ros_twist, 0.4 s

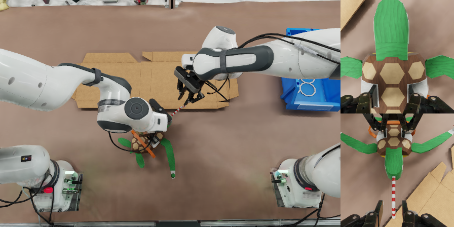R 307 -37 144, -34 36 -87, 74 68 0, 32. L 163 119 80, 0 0 -100, -74 -68 0, 47. Camera -96 21 1036, 36 0 -93, -1 -100 0

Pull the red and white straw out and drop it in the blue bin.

right_twist: {linear: {x: -0.020, y: 0.020, z: -0.040}, angular: {x: 0.00, y: -0.02, z: 0.00}}
right_gripper: {position: 0.031}
left_twist: {linear: {x: 0.000, y: 0.000, z: 0.000}, angular: {x: 0.00, y: 0.00, z: 0.00}}
left_gripper: {position: 0.007}
